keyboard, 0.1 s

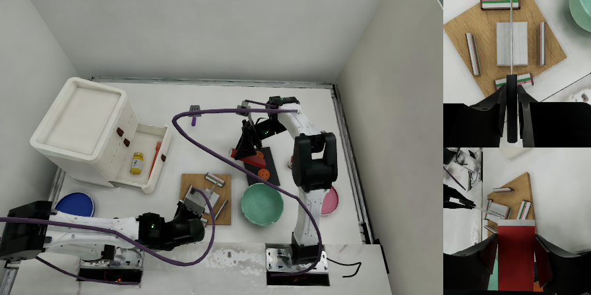R 72 825 423, -89 41 -22, 10 62 77, 50. L -70 866 209, 38 67 64, 86 0 -52, 14. Camera 963, 2 88 47, 100 -2 0

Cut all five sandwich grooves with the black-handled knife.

R> x15 L> x14
